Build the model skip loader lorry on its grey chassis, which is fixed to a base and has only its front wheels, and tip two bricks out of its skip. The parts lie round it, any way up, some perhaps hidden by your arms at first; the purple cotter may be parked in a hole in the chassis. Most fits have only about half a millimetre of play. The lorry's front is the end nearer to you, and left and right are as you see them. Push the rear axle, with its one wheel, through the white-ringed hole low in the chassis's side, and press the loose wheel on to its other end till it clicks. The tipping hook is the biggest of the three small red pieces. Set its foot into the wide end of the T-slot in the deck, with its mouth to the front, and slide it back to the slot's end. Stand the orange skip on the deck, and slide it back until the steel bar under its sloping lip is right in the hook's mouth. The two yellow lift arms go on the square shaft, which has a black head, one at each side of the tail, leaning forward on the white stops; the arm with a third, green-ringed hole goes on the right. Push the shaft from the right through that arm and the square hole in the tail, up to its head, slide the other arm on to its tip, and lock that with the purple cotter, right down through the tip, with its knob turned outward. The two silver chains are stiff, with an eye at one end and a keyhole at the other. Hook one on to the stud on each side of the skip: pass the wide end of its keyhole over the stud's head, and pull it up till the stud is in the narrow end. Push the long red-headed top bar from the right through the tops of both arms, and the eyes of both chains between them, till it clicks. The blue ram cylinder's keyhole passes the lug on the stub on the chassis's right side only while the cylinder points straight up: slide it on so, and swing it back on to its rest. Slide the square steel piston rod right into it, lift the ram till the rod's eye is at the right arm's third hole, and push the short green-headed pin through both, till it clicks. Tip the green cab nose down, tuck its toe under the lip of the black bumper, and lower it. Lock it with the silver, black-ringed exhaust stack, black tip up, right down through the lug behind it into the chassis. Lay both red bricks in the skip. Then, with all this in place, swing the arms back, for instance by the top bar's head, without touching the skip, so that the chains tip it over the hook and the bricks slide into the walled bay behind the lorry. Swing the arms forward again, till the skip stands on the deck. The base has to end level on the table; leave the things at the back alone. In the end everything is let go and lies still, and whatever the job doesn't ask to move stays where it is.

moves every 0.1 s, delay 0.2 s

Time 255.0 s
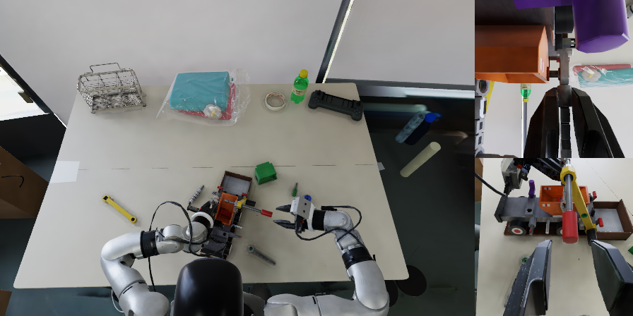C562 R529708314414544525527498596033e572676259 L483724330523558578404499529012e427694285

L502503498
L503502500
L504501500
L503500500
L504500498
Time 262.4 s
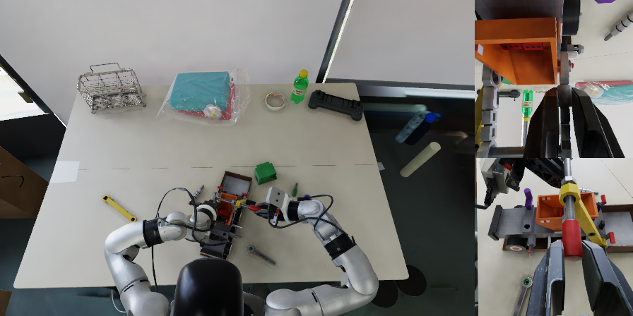C562 R514710319418554521528505596015e570681268 L485722330521572566405499530012e431689289

R498501501
hold
hold
R500500500500500501514 L500500500500500500514
R500500500500500501508 L500500500500500500510
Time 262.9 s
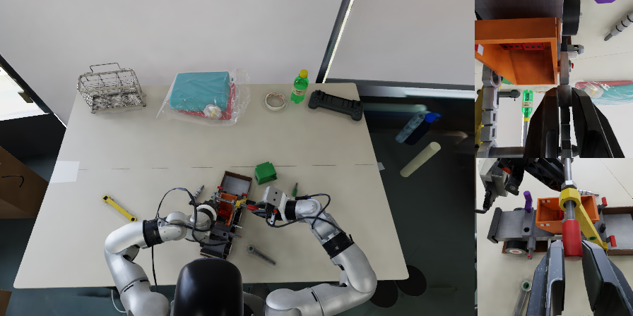C562 R513710319418554521528505596015e570682269 L485722330521572566405499530012e431689289

R500501500500500500505 L500500500500500500507
hold
hold
hold
hold
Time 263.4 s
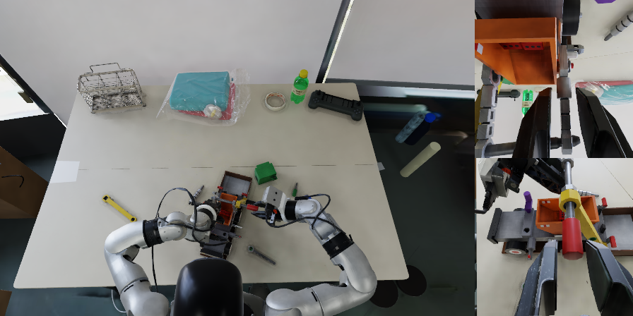C562 R513710319418554521528505596023e570681268 L485722330521572566405499530021e430688289

R509494497 L498493494
R519488494 L496487487
R520485489507499500500 L490478482499500497500
R515484486515498500500 L484472480498500493500
R505496493522497499515 L477473485495502485513
R497505504527497499515 L476477489492504477513
R494521516527497498508 L477483494491505473508
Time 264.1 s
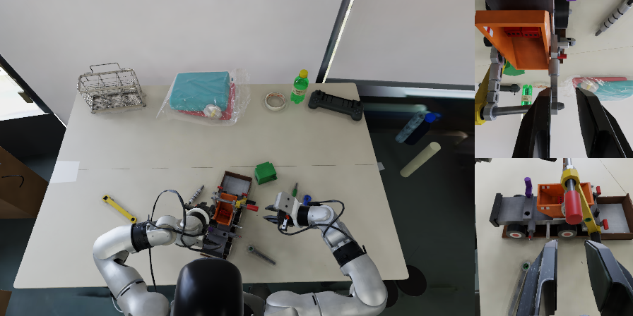C562 R521709315420555526529497596026e571677262 L480714325524572566405505530024e425684284

R496534520523499496500 L481484497492505471500
R497547526518500495500 L479485501492504469500
R498556529514501493500 L477486503492504468500
R498552527510500493500 L472486504492503462500
R500543522506500493500 L466486506491501457500
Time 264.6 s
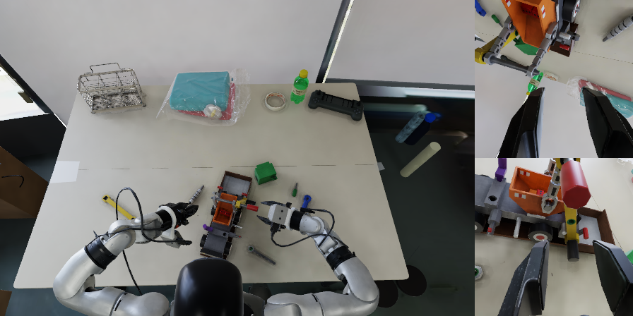C562 R518721323420543541527465590037e571688263 L469708322555562555417546531033e412679265

R502530516503500495500 L460487508490499453500
R501521512502500497500 L459488508491498451500
R501511506 L457494507490496452500
R500504501 L456499506489494453500
L458501506488492455500
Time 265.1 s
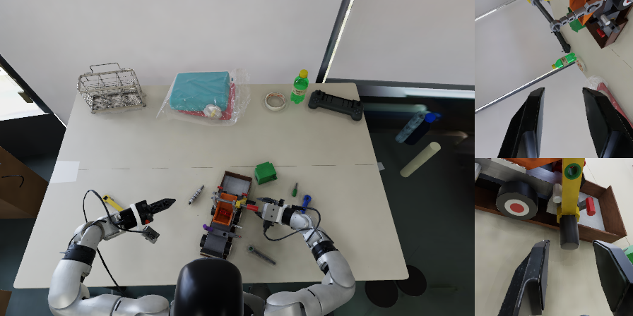C562 R517737332423545546525456586037e565701270 L456703324586517549468592524033e411681260

R498499499 L459504505488490457500
R498499499 L460506504487488457500
R498499499 L459508505486487455500
R498499499 L465506504489487463500
R498499499 L472506503491489472500
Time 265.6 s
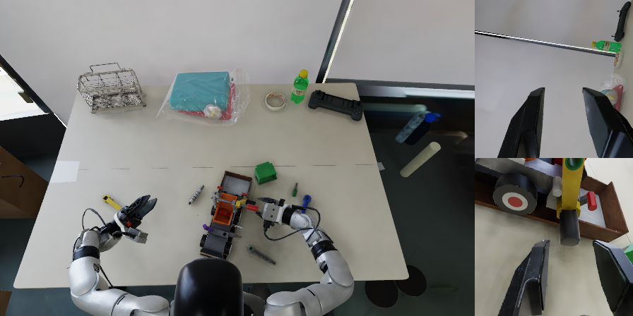C562 R517738332423545546525456586037e564702270 L441704326572465560535593511033e414695265

R498499499 L479504501494491482500
L485504501495494486500
L486506501494494487500
L486507501493493485500
L480510502490489477500
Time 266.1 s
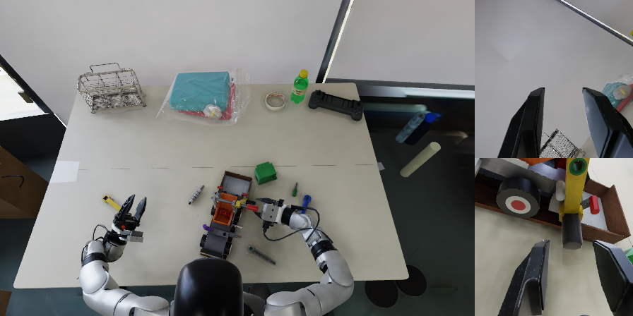C562 R517737332423545545524456586037e564702270 L432705327547448571566575511033e417703265

L477511503488486470500
L473514505486482466500
L473516505484481466500
L474520505482480467500
L476522504481480468500
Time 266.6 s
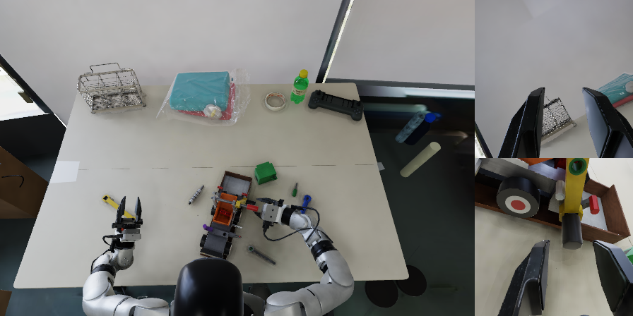C562 R517737332423545545524456586037e564702270 L424708328511446584587545518033e417706260

L478525504480480470500
L478526503480480472500
L480529502478480474500
L482529501478481475500
L484530500477481476500
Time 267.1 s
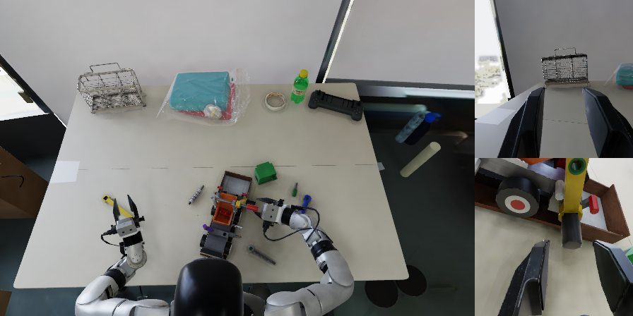C562 R517737332423545545524455586037e564702270 L414715331464473589592508539033e415703257

L484531500476481476500
L484532500475482477500
L485533499474482477500
L487536499473482478500
L489538498472483479500
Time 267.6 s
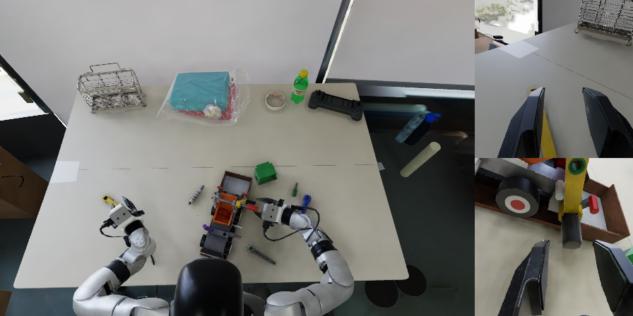C562 R517737332423545545524455586037e564702270 L407726333438520576576492565033e414700261

L491536497476486484500
L492532495480489488500
L494520495488494494500e506509504
L494509496494497498500e503507499
L494501498
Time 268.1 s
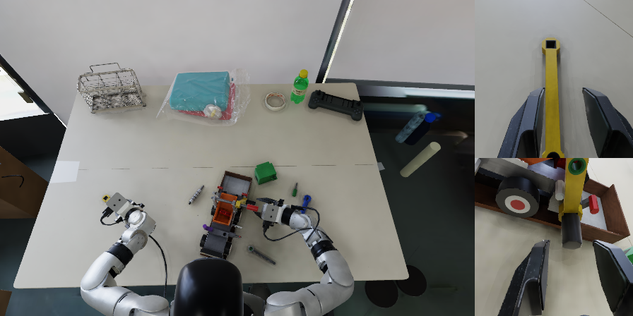C562 R517737332423545545524455586037e564702270 L405740333436559550559497581033e417700268

L494496500
L496498499
L496498499
L497499499
L498500499
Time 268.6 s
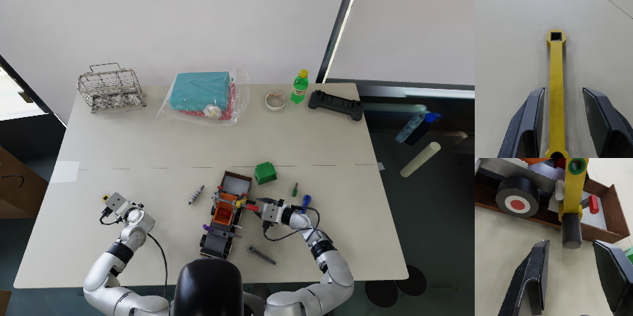C562 R517737332423545545524455586037e564702270 L404742333436561547558498582033e418702268

hold
hold
hold
R496502503498500501500
R492504505496500501500
R491506506495500501500
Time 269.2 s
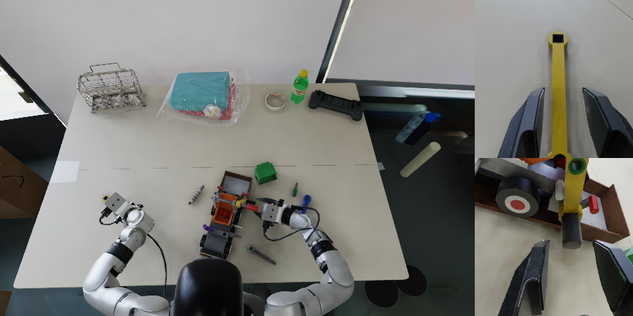C562 R517737332423545545524456586037e564702271 L404742332436561546558499582033e417701268

R492508503495499501500
R495506502496500501500
R496505502
R494504502
R493504503
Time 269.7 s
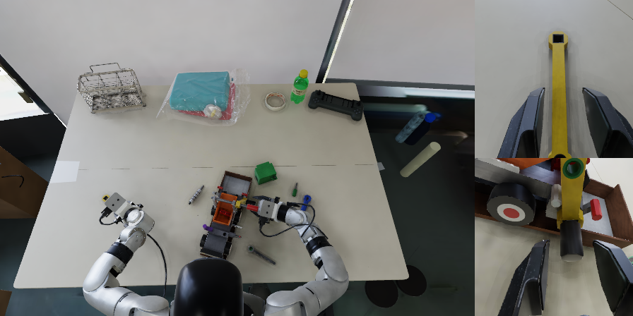C562 R514739334422546543525460588037e561703273 L404742332436561546558499582033e417701268

R493505503
R495504503
R497503501501499499462
R499502500501499499462
R499502500501499499478
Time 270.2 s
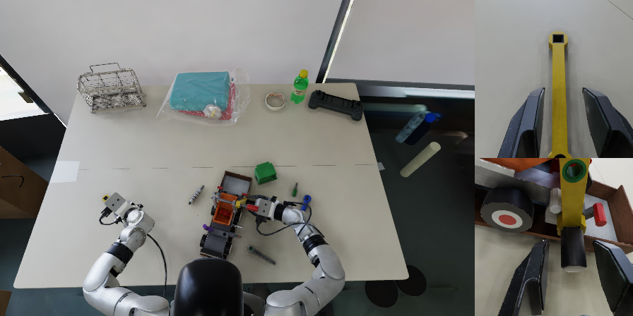C562 R511740335422546542526462589030e560704275 L404742332436561546558499582033e417701268

R498501500500499499482
R498501500500499499482
R498501500500500500482
hold
hold
hold
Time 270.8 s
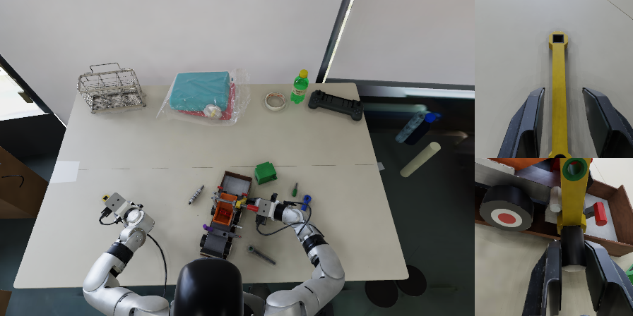C562 R511740335422546542525461589018e560704275 L404742332436561546558499582033e417701268

hold
hold
L495505503
L490509506
L489511507
